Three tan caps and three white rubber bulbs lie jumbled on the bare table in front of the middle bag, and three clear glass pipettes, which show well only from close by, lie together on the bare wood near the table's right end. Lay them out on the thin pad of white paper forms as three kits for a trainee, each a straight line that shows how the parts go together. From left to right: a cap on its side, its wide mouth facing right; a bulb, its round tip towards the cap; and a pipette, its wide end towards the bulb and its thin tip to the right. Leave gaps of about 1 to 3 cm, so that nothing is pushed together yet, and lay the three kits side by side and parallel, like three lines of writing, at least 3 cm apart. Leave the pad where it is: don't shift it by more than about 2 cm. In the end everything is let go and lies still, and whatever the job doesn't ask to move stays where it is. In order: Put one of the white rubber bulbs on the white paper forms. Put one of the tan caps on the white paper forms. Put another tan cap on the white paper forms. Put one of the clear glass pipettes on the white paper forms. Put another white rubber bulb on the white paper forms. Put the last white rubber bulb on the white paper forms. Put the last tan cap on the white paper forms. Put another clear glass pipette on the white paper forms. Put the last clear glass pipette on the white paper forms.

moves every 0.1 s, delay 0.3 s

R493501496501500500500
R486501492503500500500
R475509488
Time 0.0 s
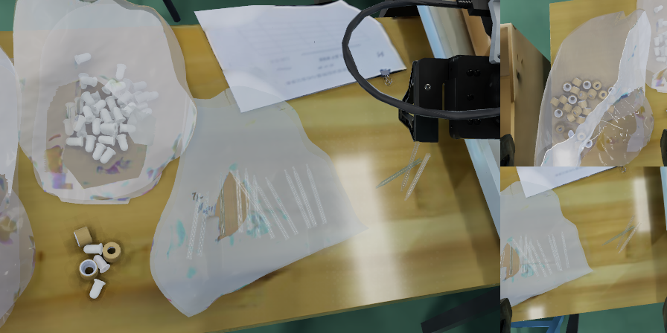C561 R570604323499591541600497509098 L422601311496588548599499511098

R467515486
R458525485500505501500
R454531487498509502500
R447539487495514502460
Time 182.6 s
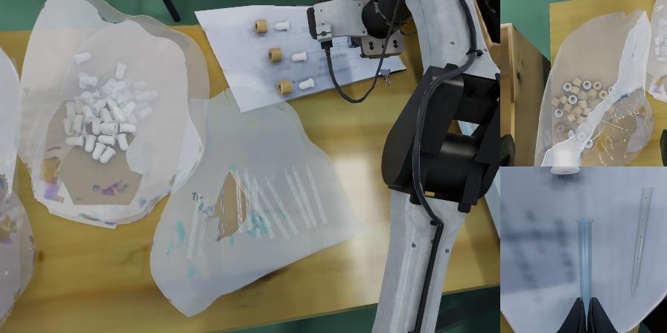C561 R574669395496594533478467592005 L422601311496588548599499511098

R497512497
R496512497
R496512497
R497512497
R497512497
R497511497
R497511497
R497511497
R496511497
R496512497
R497512497
R497512497
R497511497
R497512497
R497512497
R496511497
R496512497
R497512497
R497512497
R497511497
R496512497
R497512497
R496511497
R496512497
R497511497
R497511497
R497511497
R496512497
R496511497
R497512497
R497511497
R497512497
R496512497
R496509497499500501500
R495506497501500501500
R495508496500500501500
R495501498
R497494502502501501500
R497498500
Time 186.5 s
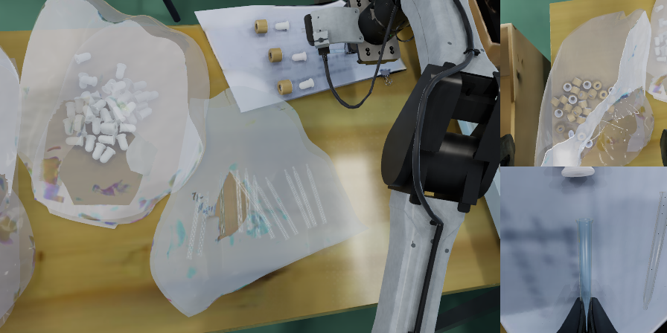C561 R573674394496595531478469592005 L422601311496588548599499511098

R497500500500501501500
R497500500
R497500499
R497500499
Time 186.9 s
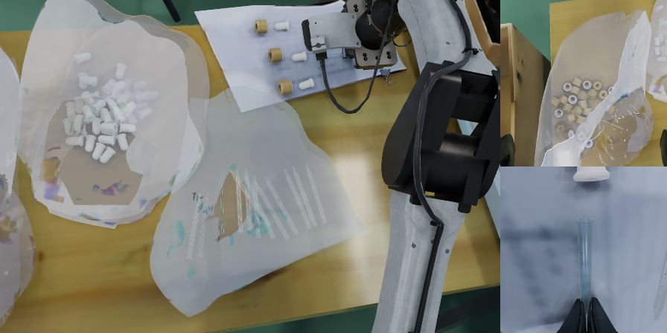C561 R573675394496595531477469592005 L422601311496588548599499511098

R497500499
R497500499
R497500499
R497500499
R498500499
R498500499
R498500499
R498500499
R498500499
R498500499
R498500499
R498500499
R498500499
R498500499
R498500499
R498500499
R498500499
R498500499
R498500499
R498500499
R498500499
R498500499
R498490497
R498479496501500500500
R498480496
R498480497
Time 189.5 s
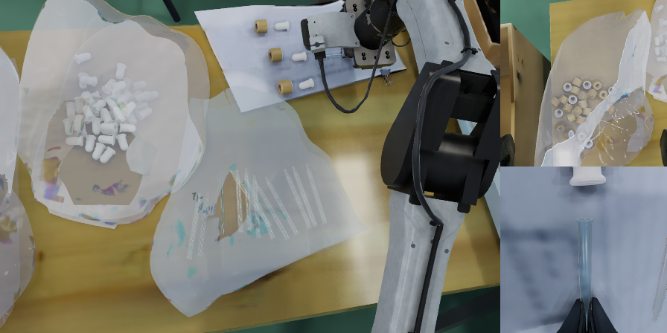C561 R573675394496595531478469592005 L422601311496588548599499511098

R499482498502500500510
R500486498501500500510
R501488499501500500506
R501488499
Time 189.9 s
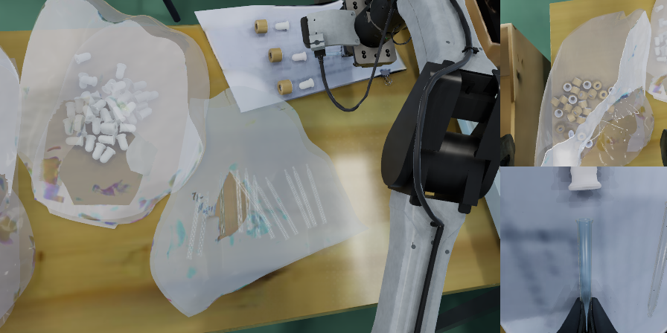C561 R572673393496595532478468592006 L422601311496588548599499511098

R501488499
R501487500
R504481499
R508475497503500500500
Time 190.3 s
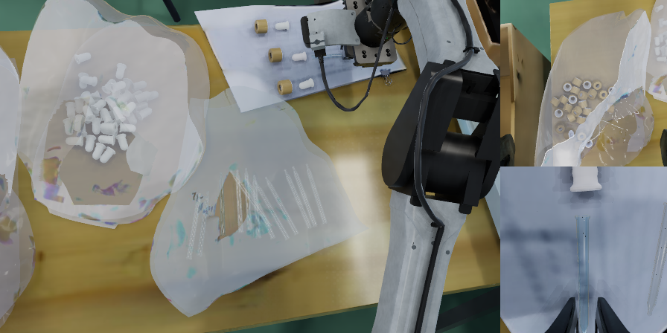C561 R572673393496595531478469592014 L422601311496588548599499511098

R510462498504500500500
R511450499506500500500
R509453492504500501500
R508459484502501503500
R511467475499509505500
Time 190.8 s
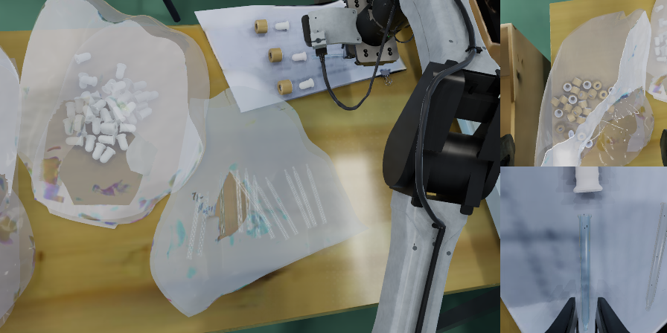C561 R572670392496595531478469593014 L422601311496588548599499511098

R513475469496517507500
R517481466494530509508
R519483465493540510508
R520484463493547511500
